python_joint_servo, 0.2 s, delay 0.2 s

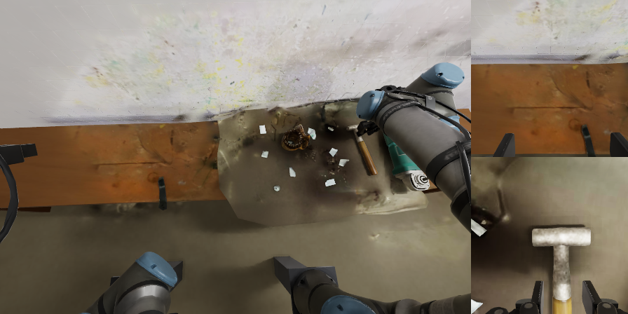R joints -104 -118 -97 -57 90 -21, 560 -583 52, -1 0 -100, 11 -99 0, 40. L joints -46 -53 -111 -84 72 39, 375 355 423, 50 0 -87, 1 -100 0, 87. Camera 240 -38 736, 33 -2 -95, -4 -100 1
right.servo_j([-1.823, -2.054, -1.689, -1.003, 1.572, -0.370])
right.gripper.move(0.040)
left.servo_j([-0.808, -0.924, -1.929, -1.472, 1.248, 0.689])
left.gripper.move(0.087)

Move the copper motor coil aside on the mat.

right.servo_j([-1.822, -2.046, -1.683, -1.014, 1.572, -0.373])
left.gripper.move(0.088)
